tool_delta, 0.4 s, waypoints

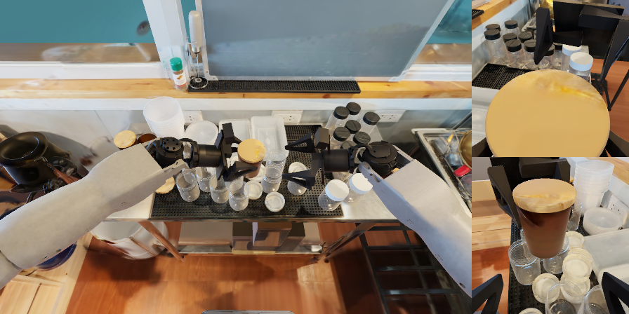R 138 519 342, -93 31 18, 19 -1 98, 89. L 37 516 351, 94 31 16, 17 -1 -99, 68. Base. Head 0 55. Camera 721, 0 82 57, 100 0 0

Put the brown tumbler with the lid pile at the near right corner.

R499496510501500500501 L508500510500501500459 B500500500 E500500
